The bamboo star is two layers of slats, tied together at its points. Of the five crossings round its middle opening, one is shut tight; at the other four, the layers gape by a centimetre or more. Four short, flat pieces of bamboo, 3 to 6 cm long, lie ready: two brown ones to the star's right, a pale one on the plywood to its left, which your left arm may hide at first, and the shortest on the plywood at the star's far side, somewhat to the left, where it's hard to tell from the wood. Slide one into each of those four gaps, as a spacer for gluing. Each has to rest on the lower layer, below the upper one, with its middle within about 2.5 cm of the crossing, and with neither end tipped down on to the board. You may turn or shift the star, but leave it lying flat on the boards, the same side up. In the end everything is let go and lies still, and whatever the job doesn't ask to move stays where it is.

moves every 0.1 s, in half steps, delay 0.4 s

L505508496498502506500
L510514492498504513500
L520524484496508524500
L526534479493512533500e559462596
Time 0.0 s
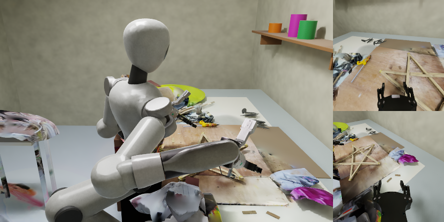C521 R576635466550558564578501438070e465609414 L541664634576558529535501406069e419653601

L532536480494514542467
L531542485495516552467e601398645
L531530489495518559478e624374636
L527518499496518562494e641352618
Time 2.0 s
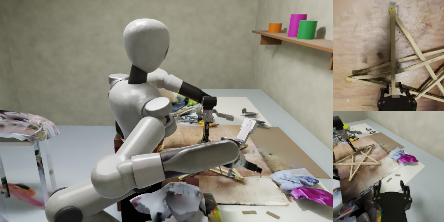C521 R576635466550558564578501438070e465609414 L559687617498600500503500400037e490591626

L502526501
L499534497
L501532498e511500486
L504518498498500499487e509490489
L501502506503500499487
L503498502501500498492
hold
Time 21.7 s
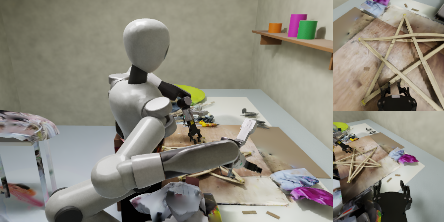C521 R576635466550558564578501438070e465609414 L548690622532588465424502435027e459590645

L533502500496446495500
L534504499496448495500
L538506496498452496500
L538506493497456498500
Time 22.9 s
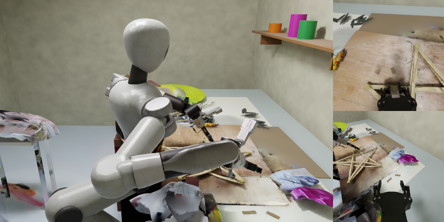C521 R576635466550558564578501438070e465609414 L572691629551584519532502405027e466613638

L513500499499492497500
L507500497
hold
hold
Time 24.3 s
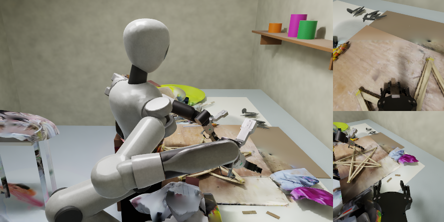C521 R576635466550558564578501438070e465609414 L583698630548583530553500415027e478620627

L498504499
L498504499
L498504499
L498504499
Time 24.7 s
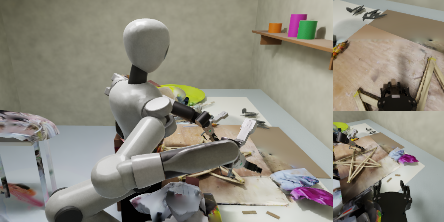C521 R576635466550558564578501438070e465609414 L583701630548583530554500416027e479620626

L498504499
L498506499499500502491
L498506499499500502491
L497506498500500500484
L499506494500502500489
L499504494499502502494
L497504498499500502495
L497504498500500500495
L497504498500500500495
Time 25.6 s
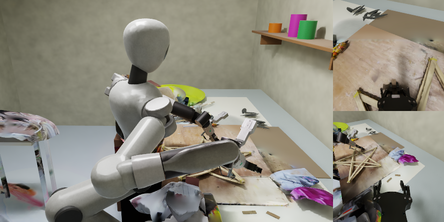C521 R576635466550558564578501438070e465609414 L583701631548582530554500416015e479621625

L491490492500502500504
L484476487500504500500
L461460472503514499500
L440448456507522497500
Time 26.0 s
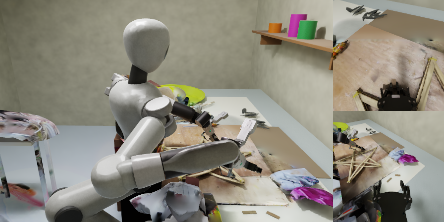C521 R576635466550558564578501438070e465609414 L583701631548583530554500416015e479621625

L421444441508526495500
L411444432508530495500
L404454428509534497500e417496536
L399462427509536497500e418500528
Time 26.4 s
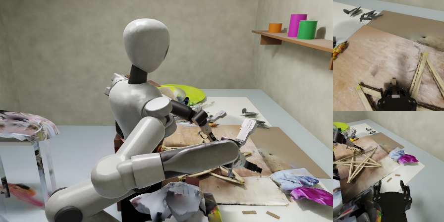C521 R576635466550558564578501438070e465609414 L577696625550582527547501412015e473619630

L397478421507536497500
L395486422509538497500
L397496421508538498500
L399502425508536498500
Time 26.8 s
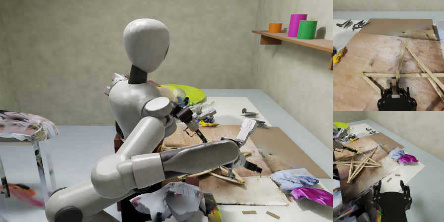C521 R576635466550558564578501438070e465609414 L559686609557580520525506403015e458617639

L416516435506528499500e451510499
L431530448504518501500e461520494
L447542461503510499500
L457548467500506500500
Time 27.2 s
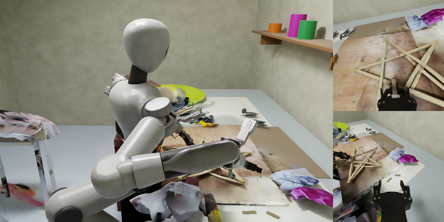C521 R576635466550558564578501438070e465609414 L538683593563577508498512401015e444615643

L471542479
L484532487
L496514495
hold
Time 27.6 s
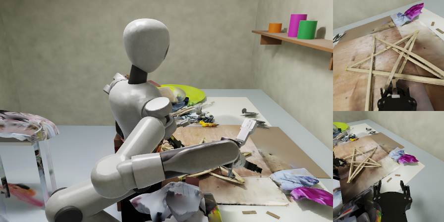C521 R576635466550558564578501438070e465609414 L526689583565576503486516402015e438618642

L503498502
L503498502
L503498502
L503498502
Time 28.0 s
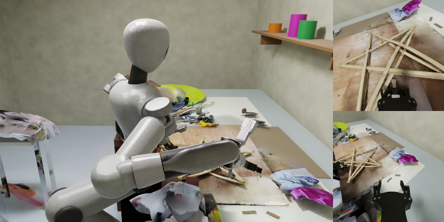C521 R576635466550558564578501438070e465609414 L521696580564577501484515402015e437621641

hold
L516500501
L529500500
L538500496
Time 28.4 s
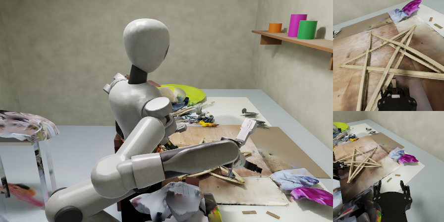C521 R576635466550558564578501438070e465609414 L521695580564577501484515402015e437621641

L539500495
L532500495
L525500495
L512502496
L504500498
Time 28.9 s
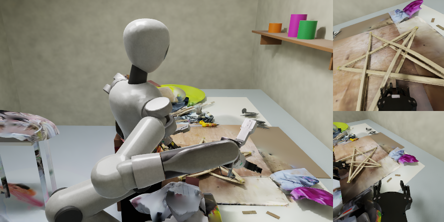C521 R576635466550558564578501438070e465609414 L527696580564577502485515402015e441622640

hold
hold
R512506503499504502460 L500500500500502500514
R525512509498508503460 L500500500500502500507
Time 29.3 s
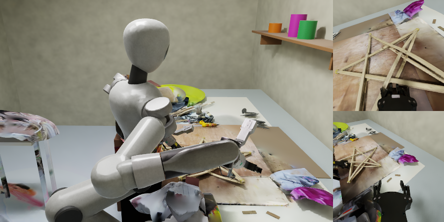C521 R576635466550558564578501438070e465609414 L531696579564577502485515402015e444624639

R545520522496512507473 L490496505
R562528529492516509491 L478494507
R576534537492518509500 L477474514
R585536538491520511500 L481458519498500503500
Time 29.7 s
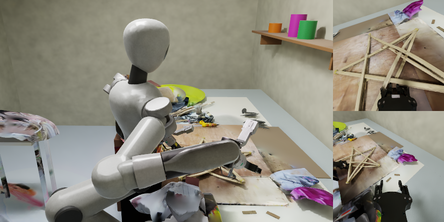C521 R577635465551559563577501436058e465609414 L531696579564577501484514402017e444624639

R588534541491522511500 L475450546494496506538
R590532542492522509500 L467448569490494508538
R587530542492520509500e620492506 L457466591491492511527
R585528538492520509500e619460504 L457480599492492509508
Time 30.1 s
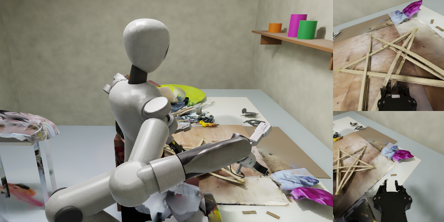C521 R592643470555567550566502425030e482613411 L527693581564577501484514402022e439620641

R570526529490516508500 L458480594493492510500
R559520524493512507500 L462470585495494508500
R544512517495510504500 L470466569497496505500
R532508509494508501500 L473466559498496503500
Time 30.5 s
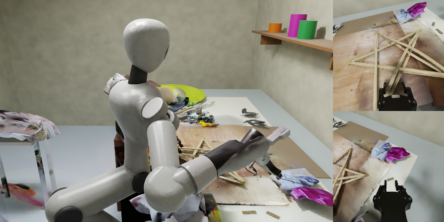C521 R607651476557573537552503415030e503616411 L521686592559581497486507401059e428608645

R516504505e525462502 L481474540
R504500501e510476499 L488480530500496500500
R499504497 L493490514
L498496503
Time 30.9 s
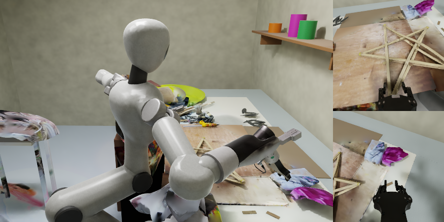C521 R620656481556578527542501409030e521606413 L512680609553584495489500401059e412595644

hold
hold
hold
R499500502e502500501
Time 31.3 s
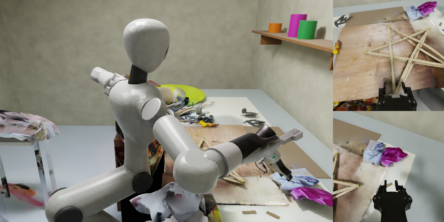C521 R621656481556579525541500409030e524602413 L510677614553585495491500400059e407591642

R501504503e502502501
R502506504504504501500e502504501
R506508506507506500500e501508503
R507512507507508500500e501512503
R508516510510510499500e502514504
R508518513511512498500e502516504
R507524514512514500500e503520507
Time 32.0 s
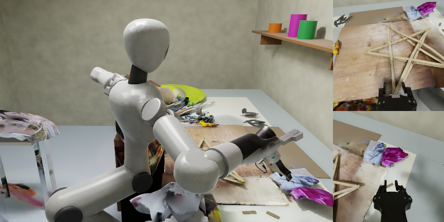C521 R622657482556578526540502408030e524602413 L510677614553585495491500400059e407591642

R507526519513514502500e506522509
R509526523513516502500e508524510
R505530525515518503500e511524512
R505530529515518503500e512524515
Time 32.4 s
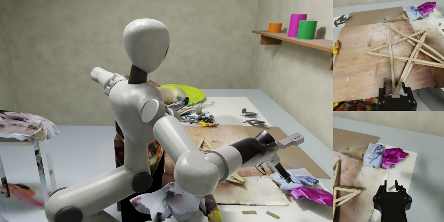C521 R623661484559576527532509406030e525605414 L510677614553585495491500400059e407591642

R501534532514518504500e515524517
R500536536513520506500e519524519
R497538538513520506500e522524521
R494536542513520506500e522522524
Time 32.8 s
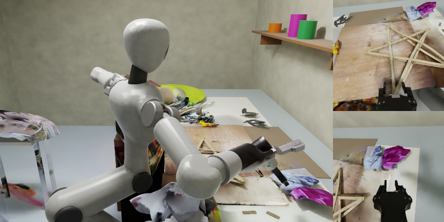C521 R625668488561574527520519404030e527609416 L510677614553585495491500400059e407591642

R488540540509520508500e526520526
R487540542506518509500e531516530
R484538542505518510500e533512531
R482534538503518509500e534508532
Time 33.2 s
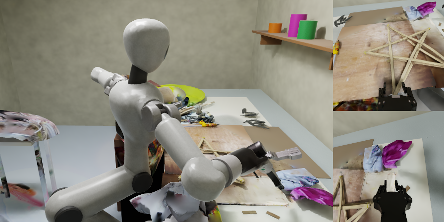C521 R624676495562575524504528404030e530613420 L510677614553585495491500400059e407591642

R480532535501518510500e536504533
R477532528496518509500e536502536
R479526525495518508500e536498536
R479524517493518507500e536492536
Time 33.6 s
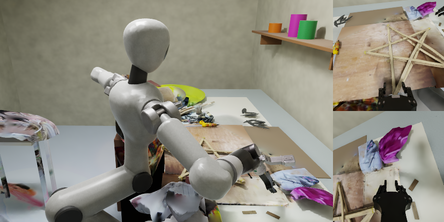C521 R621685500559578519489531406030e535616425 L510677614553585495491500400059e407591642

R481518507491516506500e536486533
R481516500490516505500e534482532
R485510490488518504500e533480531
R485506486486516503500e531478532
